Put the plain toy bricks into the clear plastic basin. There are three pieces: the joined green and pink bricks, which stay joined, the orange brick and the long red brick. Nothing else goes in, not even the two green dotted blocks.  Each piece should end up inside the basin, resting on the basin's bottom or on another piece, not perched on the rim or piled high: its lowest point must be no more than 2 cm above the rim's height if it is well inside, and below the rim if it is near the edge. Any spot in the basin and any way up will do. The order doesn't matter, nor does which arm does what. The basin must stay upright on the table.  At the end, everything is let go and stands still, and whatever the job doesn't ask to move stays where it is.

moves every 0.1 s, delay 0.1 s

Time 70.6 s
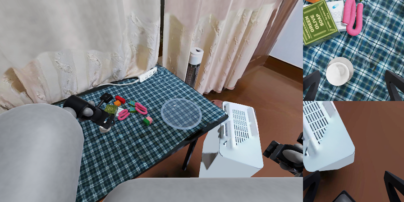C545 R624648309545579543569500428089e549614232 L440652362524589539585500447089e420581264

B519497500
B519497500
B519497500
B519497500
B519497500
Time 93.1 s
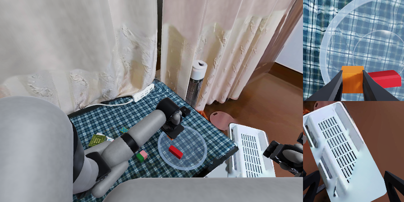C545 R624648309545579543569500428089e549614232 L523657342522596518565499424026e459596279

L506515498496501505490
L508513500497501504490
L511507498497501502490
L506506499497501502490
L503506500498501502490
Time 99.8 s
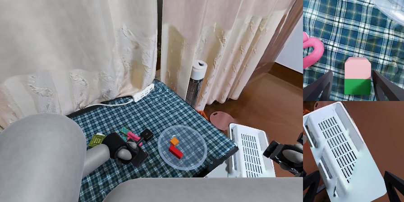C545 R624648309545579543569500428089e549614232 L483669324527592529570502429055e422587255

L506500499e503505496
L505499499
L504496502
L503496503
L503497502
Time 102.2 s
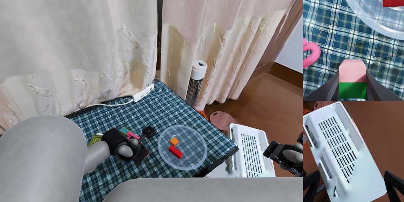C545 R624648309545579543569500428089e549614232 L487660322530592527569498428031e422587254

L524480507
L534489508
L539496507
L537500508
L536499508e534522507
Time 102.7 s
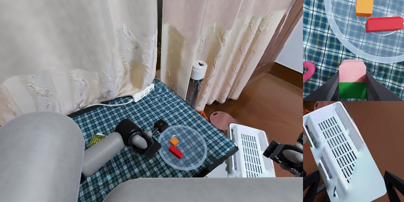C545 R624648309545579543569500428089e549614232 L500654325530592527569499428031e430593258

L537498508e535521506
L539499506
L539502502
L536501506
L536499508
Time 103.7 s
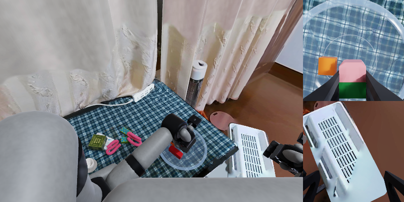C545 R624648309545579543569500428089e549614232 L532657331528592528569501428031e462604266

L509514502
L508517499
L508510499e508503495
L506508499e507503494
L505508498
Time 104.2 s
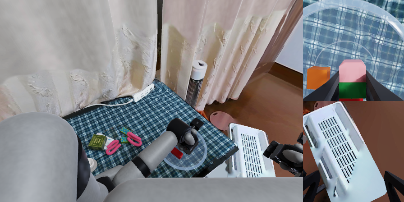C545 R624648309545579543569500428089e549614232 L536663332528592529569501428031e465605266

L502509499
L502507500
L502507500
L502507500
L501506499
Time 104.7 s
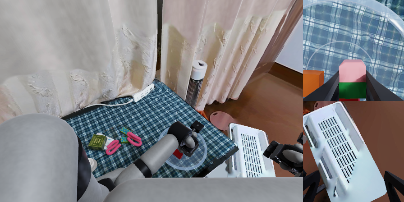C545 R624648309545579543569500428089e549614232 L537667332529592528569501428031e466606265

L501503500e502502495
Le502502496
L502499499
L502498500
L502498501
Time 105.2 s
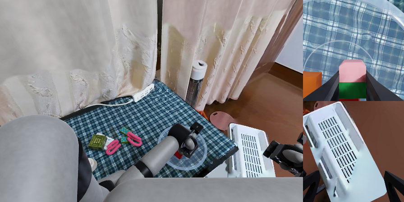C545 R624648309545579543569500428089e549614232 L537668332529592528569501428031e467606264

L501498501
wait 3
L500499500501501500520
L500499500500501500520
L500499500500500500518
hold
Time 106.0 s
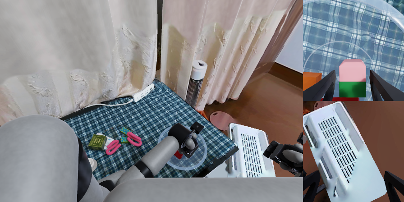C545 R624648309545579543569500428089e549614232 L537668332529591528569501428048e467606264

hold
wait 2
L500487500
L500475500
L499469498
L496470497501500500500
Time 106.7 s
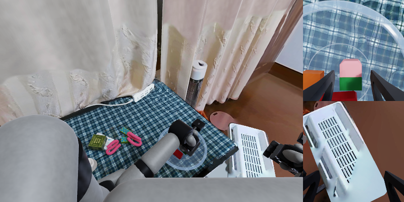C545 R624648309545579543569500428089e549614232 L538660331530591528569499428049e466606264

L492471491502500499500
L490474485503500499500
L488479481503500498500
L488483478502501498500
L490492486
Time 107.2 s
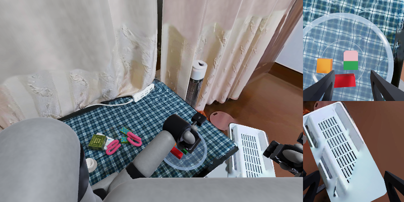C545 R624648309545579543569500428089e549614232 L534647327534588533569500428049e462607260

L496500493
L498503497
L498503498
L499503498
L499502498
L499502498
L499502498
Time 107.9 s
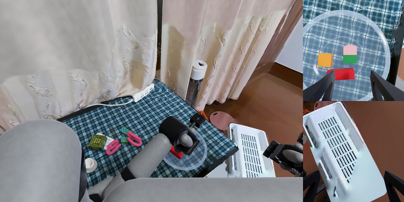C545 R624648309545579543569500428089e549614232 L533645325535588534569501427049e460607258

hold
hold
hold
hold
hold
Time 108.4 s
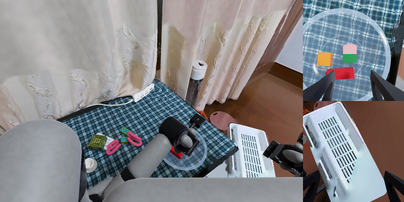C545 R624648309545579543569500428089e549614232 L533645325534588533569501427049e460608258

hold
hold
hold
hold
hold
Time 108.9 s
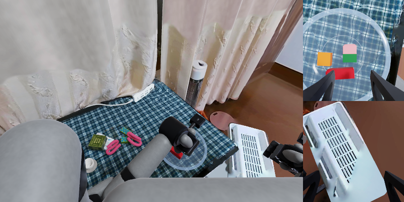C545 R624648309545579543569500428089e549614232 L533645325534588533569501427049e460608258

hold
hold
hold
hold
hold
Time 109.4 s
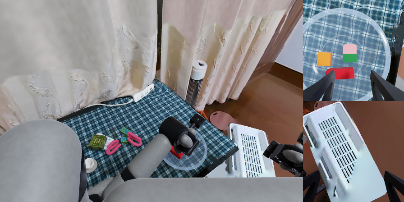C545 R624648309545579543569500428089e549614232 L533645325534588533569501427049e460608258

done
